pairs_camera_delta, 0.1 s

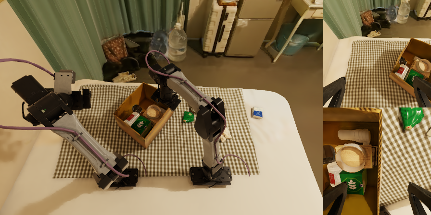R 20 -10 877, -1 51 86, 84 47 -27, 82. L -317 -52 638, -3 -34 94, 100 2 4, 90. Camera 935, -2 -56 -83

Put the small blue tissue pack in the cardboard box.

R: position x=+50 y=-2 z=-5 rotation rx=-0.5 ry=-0.3 rz=-4.0 grip=-5 | L: position x=+0 y=+0 z=+0 rotation rx=+0.0 ry=+0.0 rz=+0.1
